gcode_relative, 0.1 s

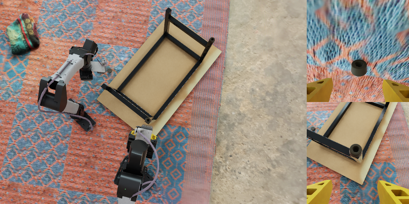R 159 -128 341, 60 35 -72, 51 -86 0, 55. L 199 342 55, -12 11 -99, -66 -75 -1, 56. Camera 147 -187 1366, 13 12 -98, 69 -73 0

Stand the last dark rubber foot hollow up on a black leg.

T1 G91 G1 X0.0 Y0.0 Z0.0 A0.0 B0.0 C0.0 S56.2
T2 G91 G1 X0.0 Y0.0 Z0.0 A0.0 B0.0 C0.0 S56.0
